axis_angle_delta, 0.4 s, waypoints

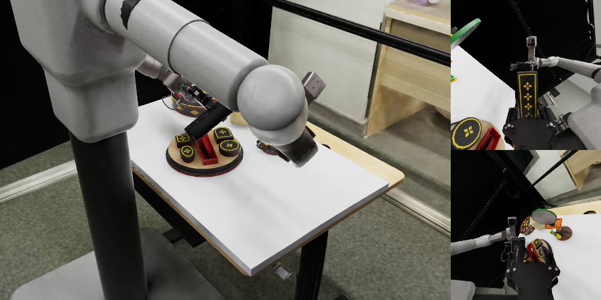R 350 -156 220, 43 87 -23, 49 -44 -75, 62. L 295 -55 182, -18 -98 8, -57 17 81, 48. Camera -359 -932 783, 51 66 -55, 79 -61 0

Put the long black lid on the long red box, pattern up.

right position: 2.6 -1.7 0.1; rotation: -0.96 -0.17 0.20 7.8; gripper: 6.3
left position: 0.2 1.4 -1.3; rotation: 0.57 -0.73 -0.38 18.1; gripper: 0.3
